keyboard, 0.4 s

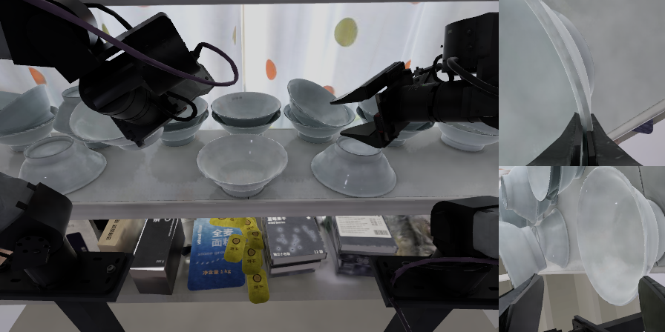R 173 213 449, -53 37 77, 39 91 -17, 59. L -187 224 428, 0 57 82, 58 67 -46, 2. Camera 408, -1 59 81, 100 1 0

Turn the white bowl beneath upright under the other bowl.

L> d47 f1 s7 k3 e5 j1 x2
